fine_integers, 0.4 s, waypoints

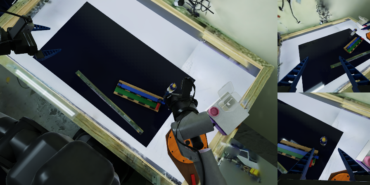R 500 -137 129, 50 29 -82, 50 -86 0, 79. L 339 404 261, 75 -33 -57, -41 -91 -1, 101. Camera 249 -66 927, 18 9 -98, 60 -80 4
50039,-13699,12904,-27584,-7455,-8725,7911,33898,40373,26058,25723,-5525,13514,10100

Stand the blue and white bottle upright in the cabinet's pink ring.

51071,-12211,10374,-27521,-7504,-8706,6470,33898,40373,26058,25723,-5525,13514,10100
